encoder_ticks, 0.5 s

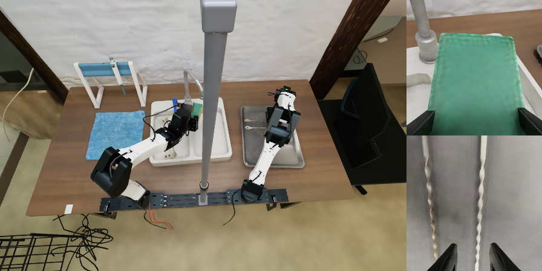R joints -26 130 103 -64 -2 66, 391 -433 49, 0 3 -100, -100 4 0, 29. L joints -39 84 51 3 -12 -17, 360 0 198, 79 -37 -50, -34 -93 15, 57. Camera -183 -19 999, 48 -3 -88, -5 -100 1
1753,3525,3225,1316,2025,2805,29,1600,3006,2624,2084,1906,1849,57

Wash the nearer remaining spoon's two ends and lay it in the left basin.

1757,3537,3189,1361,2042,2817,29,1599,3015,2618,2091,1896,1842,16
